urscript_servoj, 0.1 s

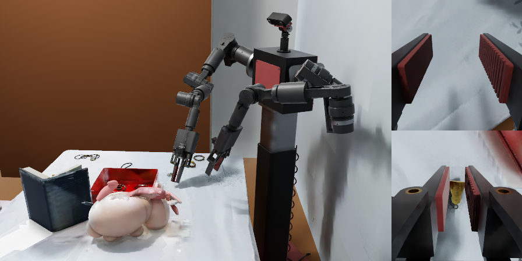R joints -27 106 69 -44 16 61 12, 555 198 36, 41 37 -83, 67 -74 0, 15. L joints 49 15 -46 -115 -89 54 2, 448 355 134, 21 -35 -91, -85 -52 0, 44. Camera 1024 1738 847, -32 -88 -34, -94 34 0
servoj([-0.4682, 1.8438, 1.2036, -0.7715, 0.2831, 1.0661, 0.2053]) # right
rq_move(211) # right
servoj([0.8619, 0.2583, -0.8090, -1.9998, -1.5529, 0.9485, 0.0349]) # left
rq_move(124) # left

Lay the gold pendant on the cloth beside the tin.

servoj([-0.4232, 1.8604, 1.1877, -0.6717, 0.3037, 1.0114, 0.2128]) # right
rq_move(255) # right
rq_move(122) # left
